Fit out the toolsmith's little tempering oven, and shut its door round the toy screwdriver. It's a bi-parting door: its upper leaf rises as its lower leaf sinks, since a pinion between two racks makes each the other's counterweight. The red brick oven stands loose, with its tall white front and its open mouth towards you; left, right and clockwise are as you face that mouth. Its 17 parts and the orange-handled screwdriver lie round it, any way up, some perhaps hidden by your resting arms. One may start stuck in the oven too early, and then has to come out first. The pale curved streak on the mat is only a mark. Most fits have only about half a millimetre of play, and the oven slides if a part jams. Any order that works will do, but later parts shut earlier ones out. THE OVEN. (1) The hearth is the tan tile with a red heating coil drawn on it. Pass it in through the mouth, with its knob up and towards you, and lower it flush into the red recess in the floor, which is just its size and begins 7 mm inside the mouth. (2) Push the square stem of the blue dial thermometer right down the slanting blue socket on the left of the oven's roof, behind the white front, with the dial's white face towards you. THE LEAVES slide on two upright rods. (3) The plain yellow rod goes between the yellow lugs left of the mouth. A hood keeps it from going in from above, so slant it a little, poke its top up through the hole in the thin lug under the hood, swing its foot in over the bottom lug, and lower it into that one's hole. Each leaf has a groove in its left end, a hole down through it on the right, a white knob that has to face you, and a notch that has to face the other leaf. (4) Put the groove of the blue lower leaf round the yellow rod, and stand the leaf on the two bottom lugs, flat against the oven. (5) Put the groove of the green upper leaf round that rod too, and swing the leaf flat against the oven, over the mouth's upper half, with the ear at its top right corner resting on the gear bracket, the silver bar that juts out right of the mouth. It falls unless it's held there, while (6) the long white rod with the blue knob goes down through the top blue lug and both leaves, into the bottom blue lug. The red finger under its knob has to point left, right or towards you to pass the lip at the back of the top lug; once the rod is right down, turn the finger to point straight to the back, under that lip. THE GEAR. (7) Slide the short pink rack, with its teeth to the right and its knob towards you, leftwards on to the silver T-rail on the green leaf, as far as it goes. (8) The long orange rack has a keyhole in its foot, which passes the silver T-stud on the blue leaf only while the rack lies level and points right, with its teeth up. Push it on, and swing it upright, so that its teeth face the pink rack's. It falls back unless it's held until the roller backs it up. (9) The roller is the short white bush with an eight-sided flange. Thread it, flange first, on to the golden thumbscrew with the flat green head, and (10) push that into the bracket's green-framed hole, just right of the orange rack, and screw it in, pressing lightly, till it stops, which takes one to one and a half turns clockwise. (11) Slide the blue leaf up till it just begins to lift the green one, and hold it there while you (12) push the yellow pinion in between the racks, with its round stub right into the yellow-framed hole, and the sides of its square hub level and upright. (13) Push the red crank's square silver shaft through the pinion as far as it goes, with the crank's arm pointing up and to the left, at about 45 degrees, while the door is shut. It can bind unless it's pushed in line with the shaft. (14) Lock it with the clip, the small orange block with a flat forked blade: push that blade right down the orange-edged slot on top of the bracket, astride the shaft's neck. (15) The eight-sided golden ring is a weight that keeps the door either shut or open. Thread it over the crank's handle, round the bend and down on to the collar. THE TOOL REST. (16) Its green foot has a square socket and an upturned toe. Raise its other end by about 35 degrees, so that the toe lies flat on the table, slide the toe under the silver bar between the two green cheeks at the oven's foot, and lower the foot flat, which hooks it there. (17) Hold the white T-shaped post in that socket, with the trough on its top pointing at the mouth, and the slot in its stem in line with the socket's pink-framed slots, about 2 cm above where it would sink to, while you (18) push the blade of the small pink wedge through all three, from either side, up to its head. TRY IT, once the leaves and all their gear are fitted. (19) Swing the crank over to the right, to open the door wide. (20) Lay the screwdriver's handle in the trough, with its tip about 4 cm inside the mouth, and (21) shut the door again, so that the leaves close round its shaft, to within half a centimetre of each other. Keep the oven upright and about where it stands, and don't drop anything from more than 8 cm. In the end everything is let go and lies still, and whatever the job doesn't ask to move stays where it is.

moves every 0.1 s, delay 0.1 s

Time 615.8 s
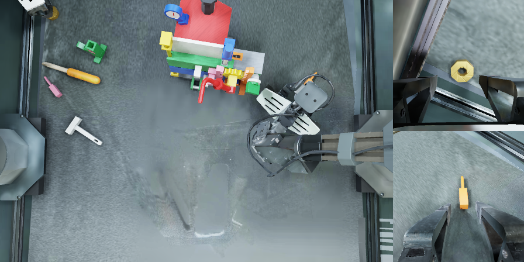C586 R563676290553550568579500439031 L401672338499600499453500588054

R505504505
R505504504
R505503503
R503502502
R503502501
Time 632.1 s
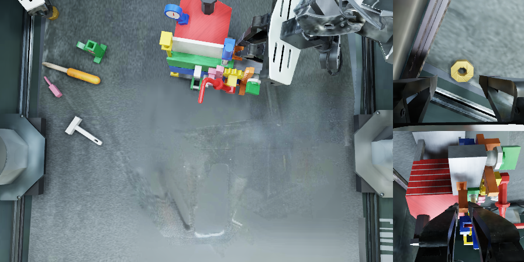C586 R516631296451587507485499401011 L401672338499600499453500588054

R499503499
R499503500
R499504500
R499502500
R499503499
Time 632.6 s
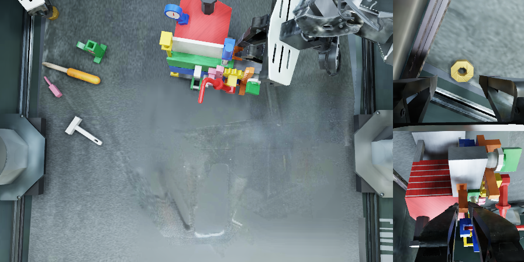C586 R516632296451587507485499401011 L401672338499600499453500588054

R499502500
R499502500
R500500500
hold
hold
hold
R500501500500500500514
R499500499500500500511
R499500500500500500508
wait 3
R504490499 L501492500
R509481499 L500485499
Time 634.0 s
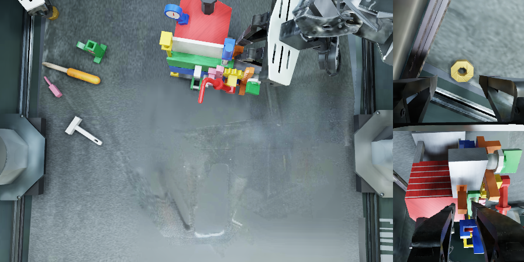C586 R516632296451587506485499401020 L401672338499600499453501588054

R512473497503497499500 L501493500
R513469498505495498500 L501505503
R511473490512487492500 L501508504
R508476482518479487500 L500507501
R503483471523472483508 L500505499
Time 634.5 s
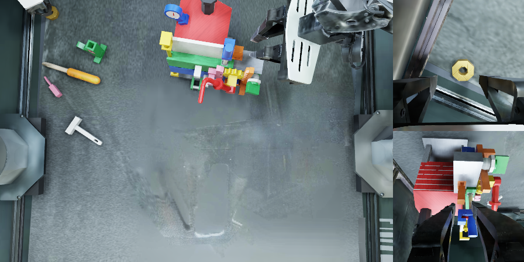C586 R522625294458590509494508400020 L401671339500600500453500588054

R500487465525468481508 L500505498
R498491465526467480509 L499505498
R497494467527466480505 L499503498
R496498470527466481506 L499502498
R496499473527466481500
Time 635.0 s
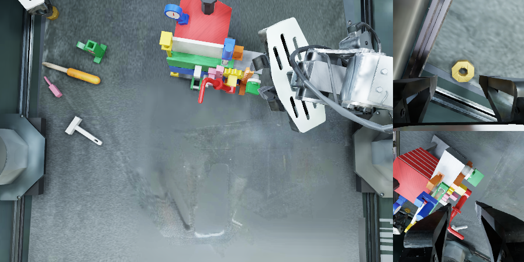C586 R523622279477593528546536419032 L401672339499600500453500588054

R496499476527466482506
R496500478527466481505
R497501481528467481507
R497501483528467482505
R496500486529466483506
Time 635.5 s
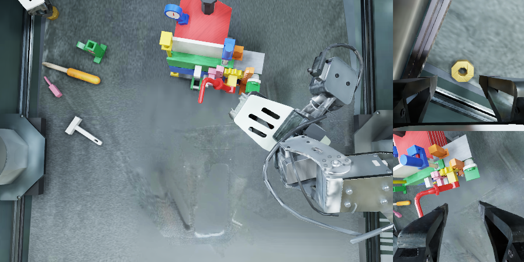C586 R522623269480582554586540470040 L401672338499600499453500588054

R496500488529466483500
R496499491530466484506
R496498493530467485500
R496497496530467486500
R496496497530466487500
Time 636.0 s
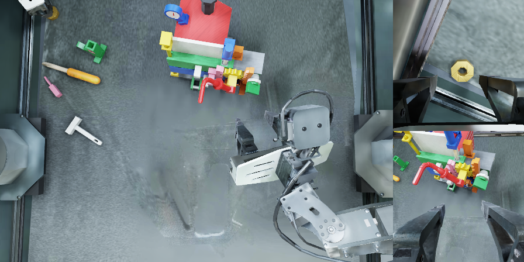C586 R521624265467561572594516530048 L401672338499600499453500588054

R495494499531466489500
R495494498531466489500
R496494498532467490500
R496494498532467492500
R497494493528471494500
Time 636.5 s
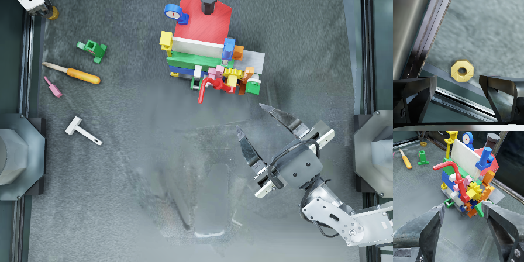C586 R519624265439535571567476570048 L401672338499600499453500588054

R497495489524475495500
R498495491515485498500
R498497495507492500500
R499497497503497501500
R499498498
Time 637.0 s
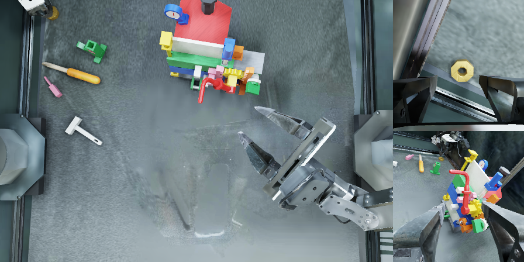C586 R519623263423522560546454576048 L401672338499600499453500588054

R500497498
R500498499
R500498499
R500498499
R500498499
R500498499
R500498499
R500498499
R500498499
R500498499
R500498499
hold
R500498499
R500498499
R500498499
R500498499
R500498499
R500498499
R500498499
R500498499
R499497499
R500498498 L500504499
R500498499 L500506499
R500498499 L500509499
R500498499 L500509499
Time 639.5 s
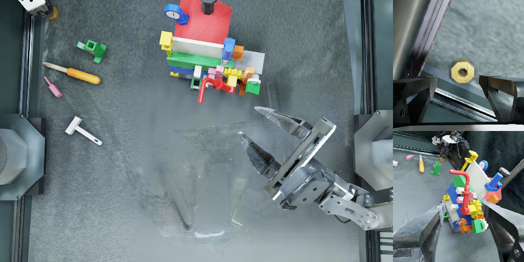C586 R519623263423522560546453576048 L401673338499600500453500588054

R499497498 L500508499
R500498499 L500507499
R500498499 L499506499
R500498499 L500506498
R500498499 L499506499
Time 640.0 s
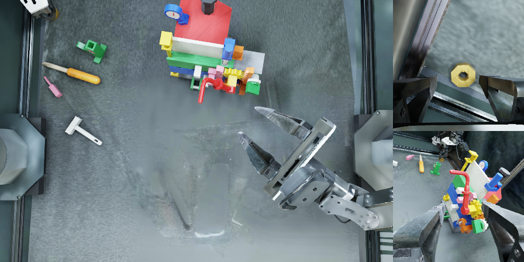C586 R519623263423522560546453576048 L401675339499600500453500588054

R500498499 L499506498
R500498499 L499506499
R500498499 L500506498
R500498499 L500505499
R500498499 L500505499
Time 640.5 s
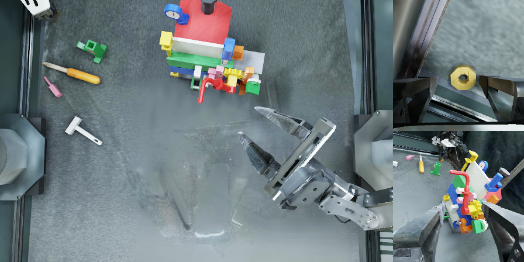C586 R519623263423521560546453576048 L401677339499600500453500588054

L499505499
R500499498 L499505498
R500500499 L499506498
L499506498
L499504498
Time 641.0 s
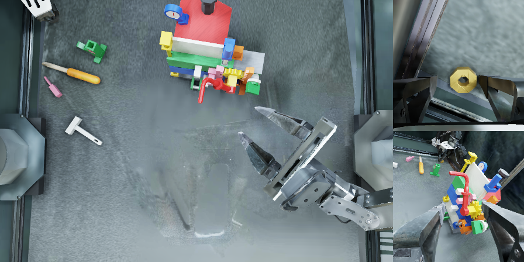C586 R519622263423521560546453575048 L401679339500600500453500588054

L499502498
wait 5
L500501498
hold
hold
hold
L500500498
L500499497
L500499497
L500498497
L499498497
L500498498
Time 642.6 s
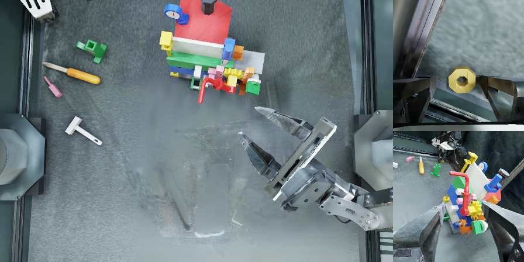C586 R519622263423520560546453576048 L401680338499600499453500588054

L501498499
L501497499
L501498500
L501498500
L501498500
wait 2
L500498500
L501498500
L501498501
L501498500
L501498501
L501498500
L501498500
L501498501
L501498501
L501498501
L501498501
L501498501
L501498501
L501498500
L501498500
L501497501
L501498501
L502498501501500500460
L501498501501499500460
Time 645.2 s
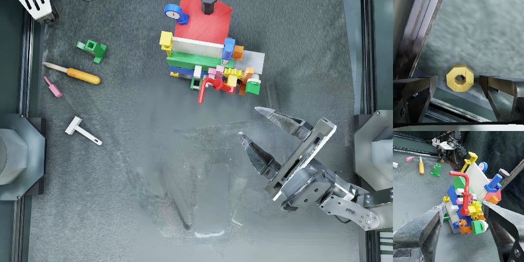C586 R519622263423521560546453576048 L401680337499600499453501588047

L501498502501500500460
L500498502501500500467
L500498502501500500467
L500498502501500500467
L500498502
L500498502
L501498503
L501498503
L500498502
L500498502
L501498502
L500498502
L501498503
L500498502
L500498502
L500498502
L500499502
L500499502
L501498503
L500499502
L501499502
L500498502
L501498502
L500499502
L501498502
L501498502
L500498502
L501498503
L501498502
L500487502
L500478502
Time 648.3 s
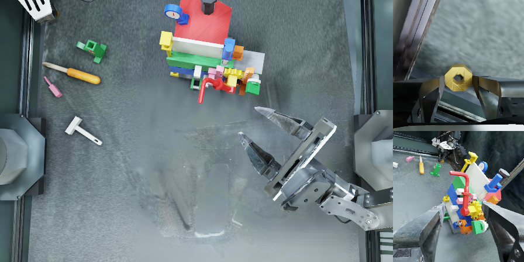C586 R519622263423521560546453576048 L401680336499600499452501588034

L507465498506505503490
L514458495512510506490
L533458482519517509490
L545462469522521512490
L553468461523523513490
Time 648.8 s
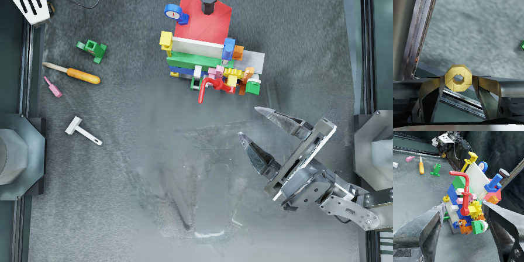C586 R519622263423521560546453576048 L406666332490599512463485592034

L555472458523523513490
L554475458522522512490
L553476457521522512490
L552477456521521513490
L553476455521520513490
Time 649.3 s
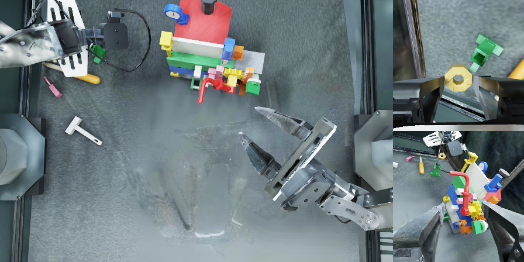C586 R519622263423521560546453576048 L431655312482587546498452588034

L553476454521520513490
L555475455521520512490
L557474455521519511490
L558474454521518511490
L558472453521518510490
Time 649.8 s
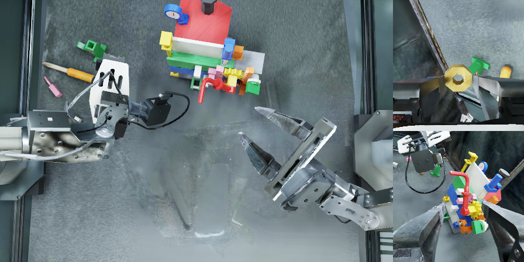C586 R519622263423521560546453576048 L454646292484566574534433566034

L557471452521518510490
L557470451521519510490
L557470451522519510490
L558469452523519510490
L558468454523520510490
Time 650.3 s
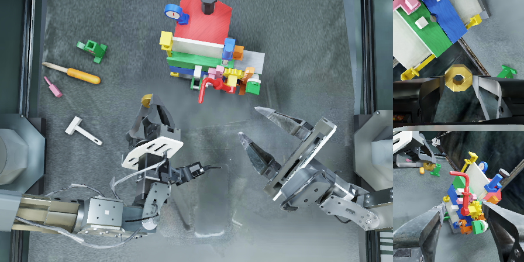C586 R519622263423521560546453576048 L478636272499539592563428531034

L553470469523520509490
L546472484522519508490
L532480503515513505490
L520487515508507501490
L510491515504502499490
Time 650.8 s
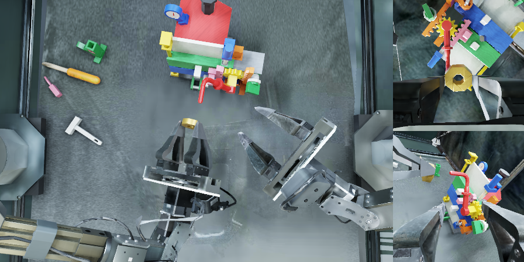C586 R519622263423521560546453576048 L496628263520515597577436493034

L504493510503500499490
L502494503
L502495500
L501495500
L501495500
L501495500
L502494499
L502494499
L502494500
L501495499
L502494499
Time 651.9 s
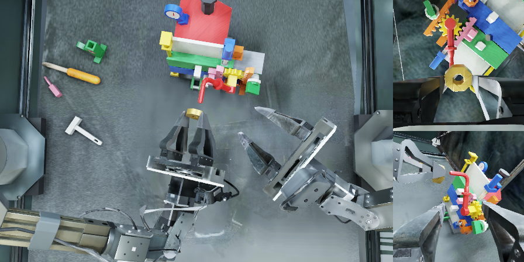C586 R519622263423521560546453576048 L497627267521513597577437492034

L501496499
L501495500
L501496500
L501496500
L501496500
L501496499
L501497500
L501497500
L501498499
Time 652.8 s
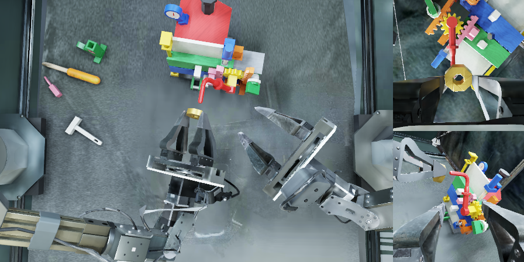C586 R519622263423521560546453576048 L497627267521512597577437491034

L501498499
L501498499
L501498500
hold
L501497500
L501497501
L502497502
L502496503
L502496503
L502495503
L502495504499501499490
L502494505
L502494504
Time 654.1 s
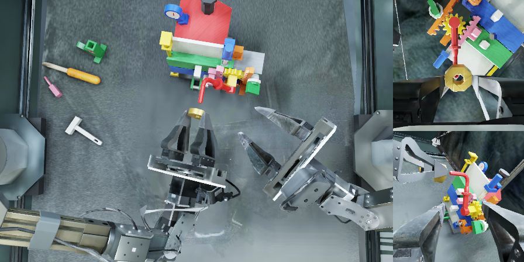C586 R519622263423521560546453576048 L498626267522512597577437490034

L500493505
L500492505
L500491505
L500492504
L500492504
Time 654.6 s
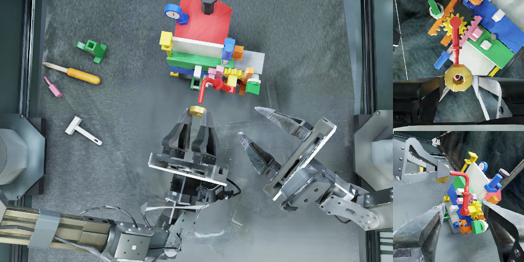C586 R519622263423521560546453576048 L499626268522512597577437490034

L500493503
L500493503
L500493503
L500493502
L500494502
L500495502
L500496502
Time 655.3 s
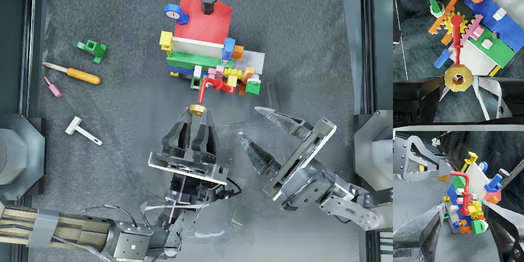C586 R519622263423521560546453576048 L499625268522512597577437490034

L500497501
L500497501
L500497501
L500497501
L500498501
L500498501
L500498501
L500498501
L500498501
L500498501
L500498501
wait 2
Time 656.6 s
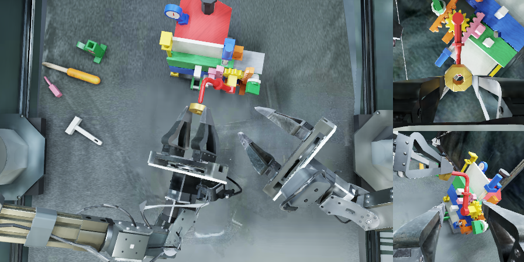C586 R519622263423521560546453576048 L499624268522512597577436490034

hold
L501499501501500500490
L501500503502500500490
L502501503
L501502504
L501504504
L501504503
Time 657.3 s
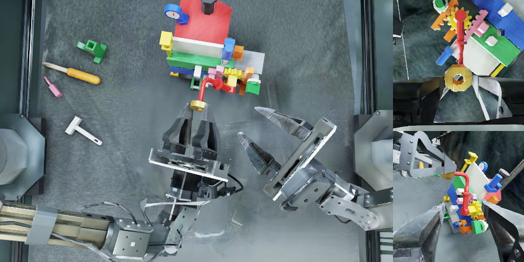C586 R519622263423521560546453576048 L499623270522510597576436489034

L501504504
L500504504
L500504504
L500504504
L500504505499501501490
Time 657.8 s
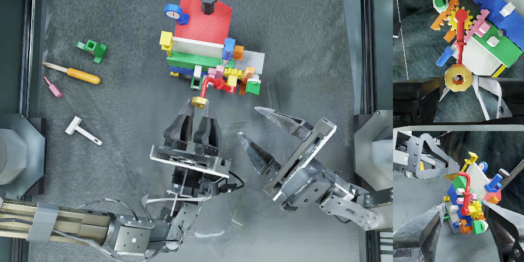C586 R519622263423521560546453576048 L500623271522511597576436489034

L500504505
L499504504
L498503504
L498503503499501502490
L498503505
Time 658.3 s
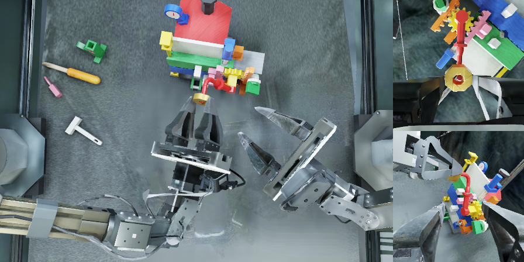C586 R519622263423521560546453576048 L500624273524512596576436489034

L498504505499501502490
L498504505
L498504506499501502490
L498504505499502502490
L498504505
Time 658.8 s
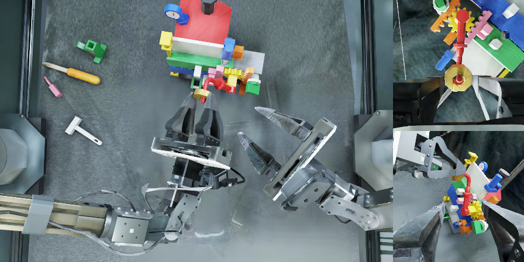C586 R519622263423521560546453576048 L500623275525514596576435490034

L499504504499501502490
L498504505
L498503505499501502490
L498503505
L498503506498502502490
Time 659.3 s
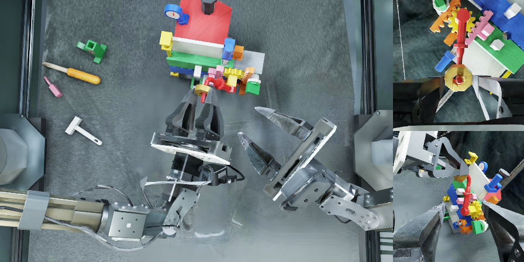C586 R519622263423521560546453576048 L501623276527516595576435489034

L498504505498502503490
L498504505497503503490
L498505504498502503490
L497505504498502502490
L497505504498502502490
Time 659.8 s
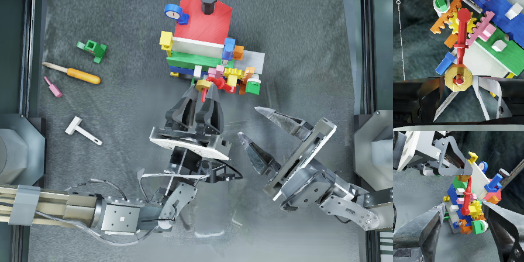C586 R519622263423521560546453576048 L501623278530519593576436489034

L497504504498501502490
L498505504494504503490
L498505504490508504490
L498505504487510504490
L498507505486510504490
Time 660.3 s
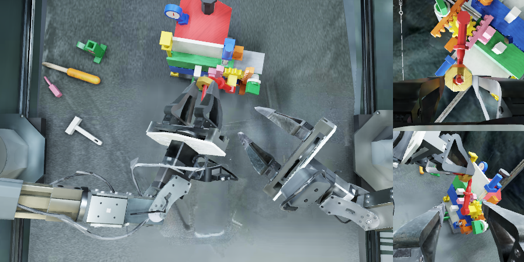C586 R519622263423521560546453576048 L502623279537528589576436489034

L498508504486510505490
L498508504486511504490
L499508504486511504490
L499509504486510504490
L500509504486510504490
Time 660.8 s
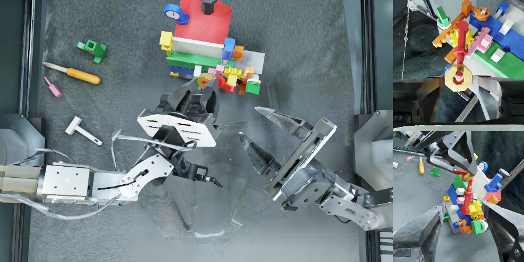C586 R519622263423521560546453576048 L502623280549546574577437488034

L500511505486510504490
L499512506485510504490
L499514506485510505490
L500500500500500500490
L500500500500500500490
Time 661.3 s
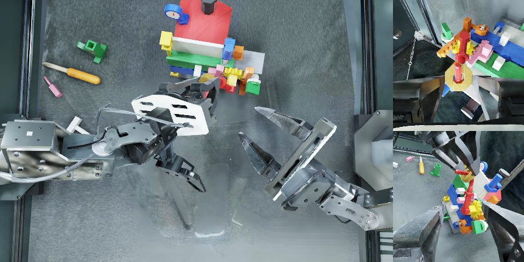C586 R519622263423521560546453576048 L503623280558559556577437487034

hold
L501503501
L501503500
L501503500
L501503500
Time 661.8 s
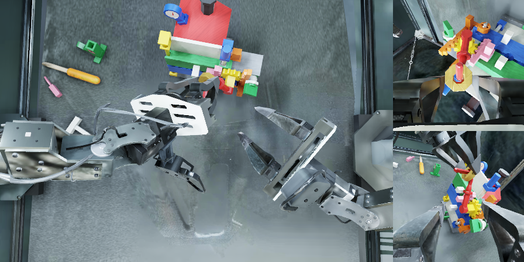C586 R519622263423521560546453576048 L503622280558559556577438486034

L501505500499500506508
L501506500500501511500
L502506500500500513500
L503507499499500512500
L503507500496502507500
L504507500492504503500
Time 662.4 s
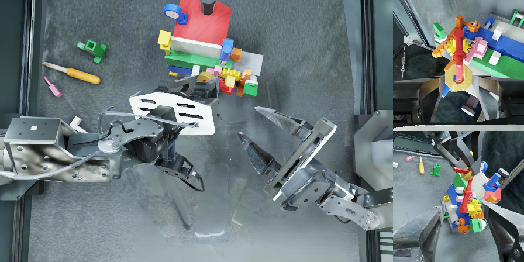C586 R519622263423521560546453576048 L502622280550566556585449484034

L505508501489506501500
L504506501486506500500
L504506500485507500500
L504505500485506499500
L504505500485506499500
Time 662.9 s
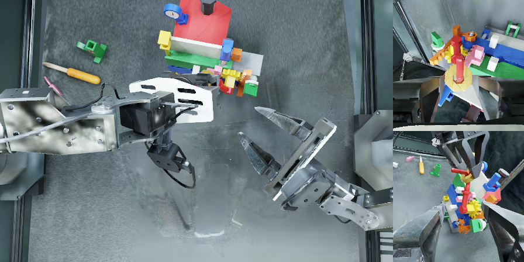C586 R519622263423521560546453576048 L502624281552575540585450483034

L505505500485506499500
L505505500485506499500
L505506500485506499500
L505507499486507500500
L505508499485507500500
